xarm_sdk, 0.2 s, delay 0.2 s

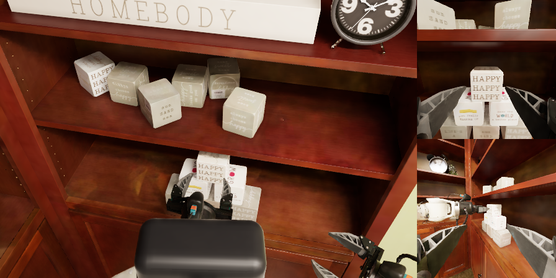R 279 -237 190, 58 81 9, 81 -58 0, 85. L 455 5 198, 98 -18 -3, -18 -98 1, 85. Camera -112 -11 889, 72 2 -70, 3 -100 0
right.set_servo_cartesian([278.7, -237.1, 190.0, 0.4, -85.0, -126.1])
right.set_gripper_position(850)
left.set_servo_cartesian([454.8, 5.0, 197.6, 167.6, -88.5, 1.8])
left.set_gripper_position(842)

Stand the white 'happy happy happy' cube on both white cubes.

right.set_servo_cartesian([278.6, -236.9, 189.9, 1.7, -85.0, -127.4])
left.set_servo_cartesian([423.3, 10.6, 199.1, 172.1, -88.6, -2.9])
left.set_gripper_position(850)
